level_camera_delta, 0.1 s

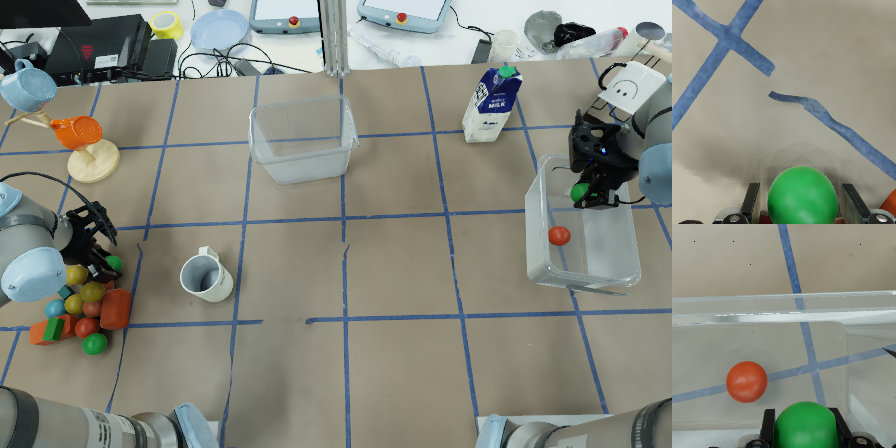R 461 679 359, 0 100 0, 20 0 98, 39. L -559 775 258, 0 100 0, 64 0 -77, 58. Camera 795, -5 91 41, 100 5 0

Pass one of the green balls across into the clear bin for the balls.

R500500500500500500461 L501501501500500500501
